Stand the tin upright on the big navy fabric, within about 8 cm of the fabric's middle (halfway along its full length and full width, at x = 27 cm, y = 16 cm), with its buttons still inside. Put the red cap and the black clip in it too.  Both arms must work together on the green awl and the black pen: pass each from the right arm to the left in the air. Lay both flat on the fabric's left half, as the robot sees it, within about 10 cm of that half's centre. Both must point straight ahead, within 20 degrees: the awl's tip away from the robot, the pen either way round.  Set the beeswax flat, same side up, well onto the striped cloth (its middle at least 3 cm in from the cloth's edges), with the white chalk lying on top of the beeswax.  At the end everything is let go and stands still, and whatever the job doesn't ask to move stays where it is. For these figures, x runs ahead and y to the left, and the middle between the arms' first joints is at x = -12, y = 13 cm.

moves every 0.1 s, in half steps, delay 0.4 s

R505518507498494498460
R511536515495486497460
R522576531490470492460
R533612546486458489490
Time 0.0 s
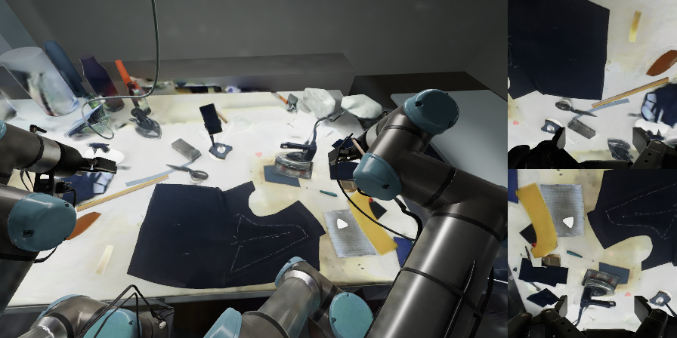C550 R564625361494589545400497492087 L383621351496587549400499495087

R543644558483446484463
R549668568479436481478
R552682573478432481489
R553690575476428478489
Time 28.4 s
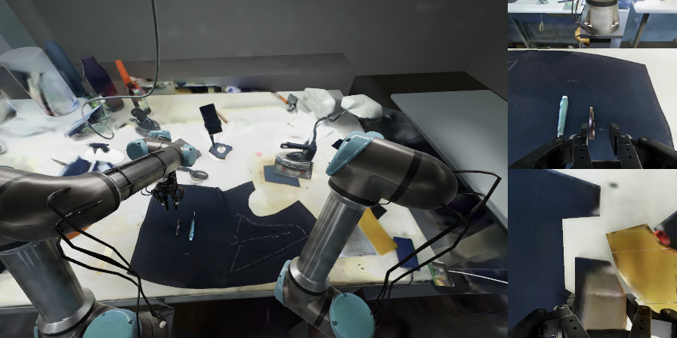C550 R613725410500600500499500400066 L406701366503584445400500495032

L497494505
hold
hold
hold
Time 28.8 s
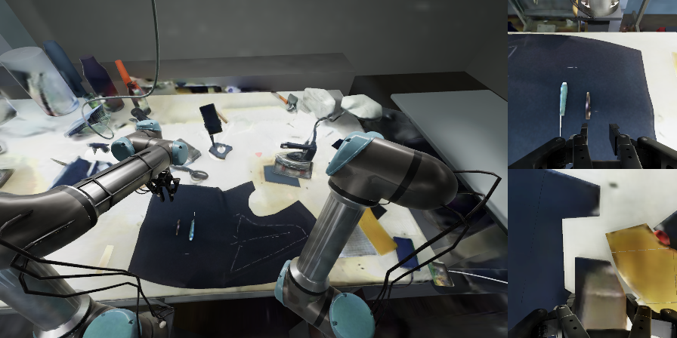C550 R613725410500600501499501400066 L403693372502592461400500494032

hold
hold
hold
R498480498
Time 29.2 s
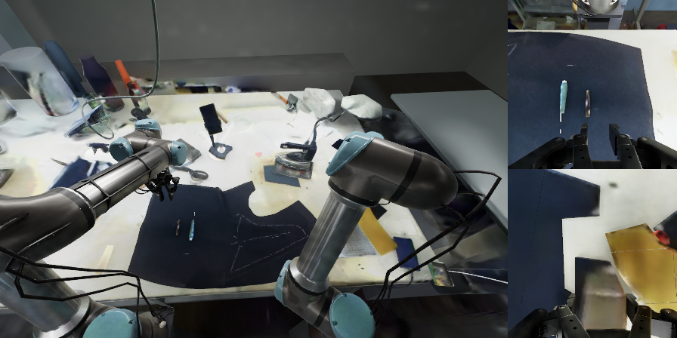C550 R613725410500600501499501400066 L403693372502593463400500494032

R498460498
R493438474500516500490
R490420453500530500490
R482432412500558500490
R473452378500582500490
R466472352500600500490
R464488337500610500490
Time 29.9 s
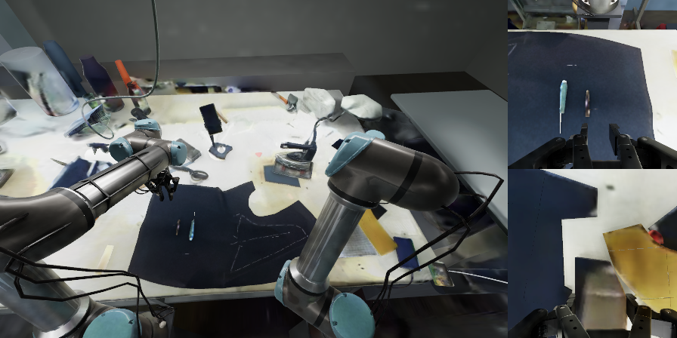C550 R612720409500600500496500400066 L403693372502593463400500494032

R461496328500616500490
R460500324500618500490
R461502322500618500490
R459502321500620500490
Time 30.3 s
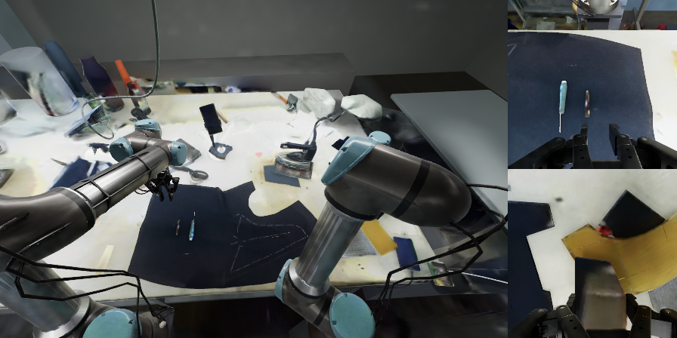C550 R609715394500600500462500407066 L403693372502593463400500494032

R461504322500620500490
R461504322502620500490
R465514341502612500490
R467524360502604500490
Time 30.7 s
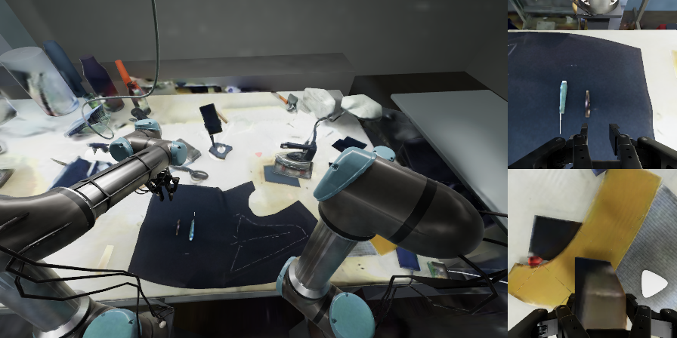C550 R604715372500600500423500437066 L403693372502593463400500494032

R474542394500574500490
R480556424500550500490
R488556452500528500490
R494550472500514500490
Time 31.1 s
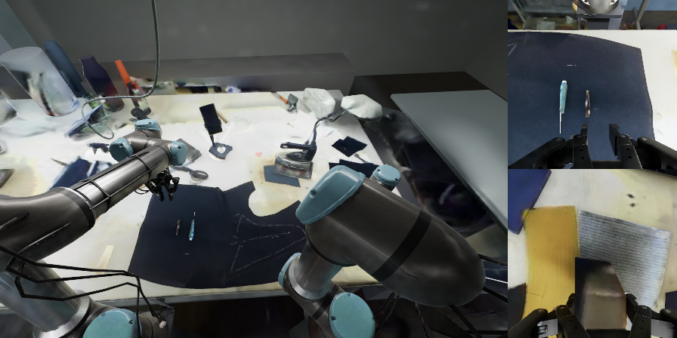C550 R599716352500600500402500480066 L403693372502593463400500494032

R497536485500506500490
R497522493
R499512496
R500506498
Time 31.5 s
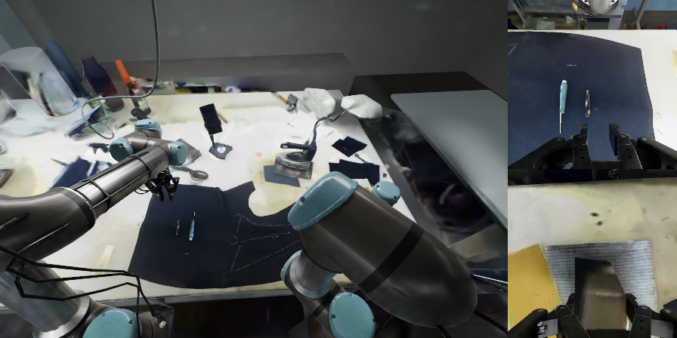C550 R597722343500600500400500500066 L403693372502593463400500494032

hold
hold
hold
hold
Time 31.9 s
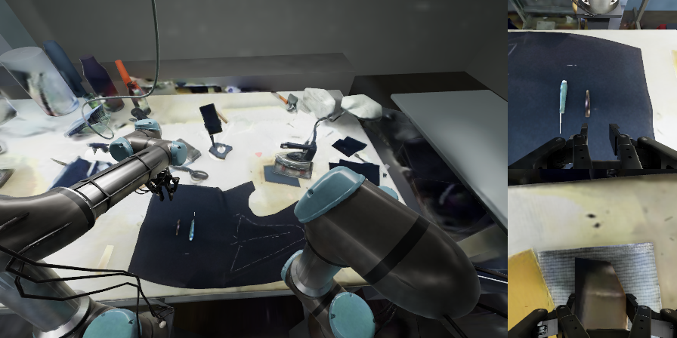C550 R597724342500600500400500501066 L403693372502593463400500494032

R500500500500500500519
R500498500500500500519
R500498500500500500519
R500498500500500500519
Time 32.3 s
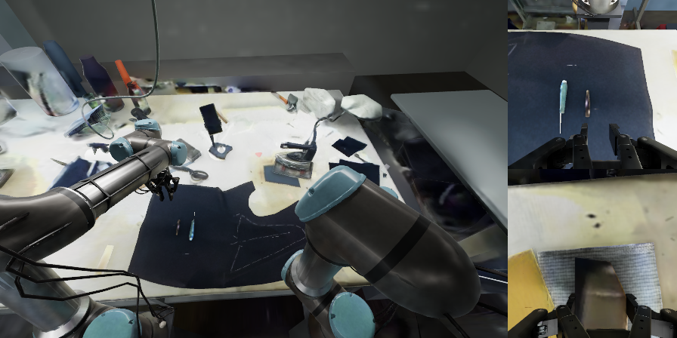C550 R597725342500600500400500501066 L403693372502593463400500494032

R500482502500500500515
R500466502
R492448529500506500471
R484436554500514500471
